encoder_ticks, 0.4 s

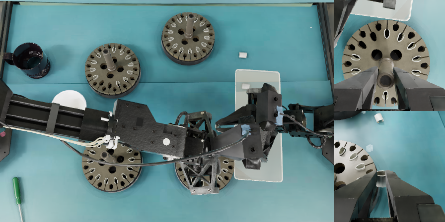R joints 2 -8 68 12 -29 -5, 12 -122 87, 9 85 -52, 99 -12 -2, 8. L joints -8 28 -11 5 49 -13, -60 -95 113, 2 -41 -91, -100 -6 0, 15. Camera -157 6 797, 28 -1 -96, 0 -100 1
2066,1955,2818,2186,1724,1988,8,1961,2365,1922,2103,2605,1895,15

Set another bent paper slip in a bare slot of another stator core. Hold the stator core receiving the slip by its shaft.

2146,2080,2822,2236,1472,1993,0,1939,2375,1906,2191,2635,1708,0
